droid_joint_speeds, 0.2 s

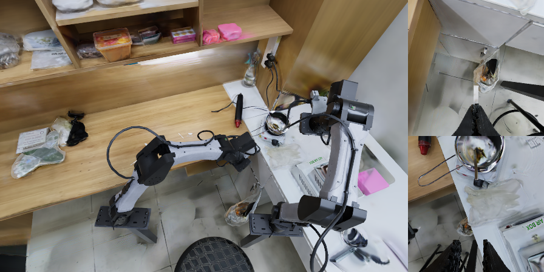R joints -14 77 99 -85 -7 -11, 271 -355 322, 46 1 -89, -2 -100 -3, 20. L joints -64 126 101 -35 0 -10, 241 -178 83, 22 -44 -87, -83 -56 8, 2. Camera -176 -2 917, 55 0 -84, 4 -100 3

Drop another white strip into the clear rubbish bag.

[0.00, 0.00, 0.00, 0.00, 0.00, 0.00, 0.79, -0.49, 0.05, 0.02, 0.40, 0.00, 0.27, 1.00]
